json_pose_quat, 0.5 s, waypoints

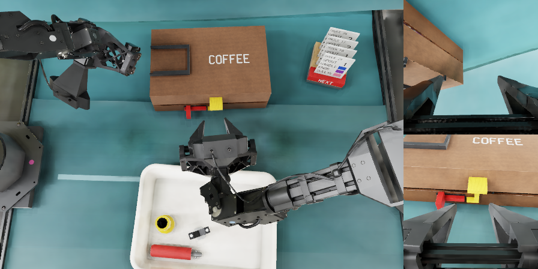R 84 -19 75, 93 9 -37, 10 -99 1, 41. L 244 186 113, 44 -24 -87, 50 87 1, 69. Camera -159 -11 792, 30 3 -95, 2 -100 -2
{"right": {"position": [0.084, -0.019, 0.075], "rotation": [0.027, -0.826, -0.045, -0.562], "gripper": 0.041}, "left": {"position": [0.244, 0.186, 0.113], "rotation": [0.251, 0.249, 0.934, -0.062], "gripper": 0.069}}

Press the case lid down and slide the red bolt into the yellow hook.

{"right": {"position": [0.192, -0.057, 0.161], "rotation": [-0.030, -0.874, 0.197, -0.443], "gripper": 0.042}, "left": {"rotation": [0.251, 0.248, 0.934, -0.063], "gripper": 0.068}}
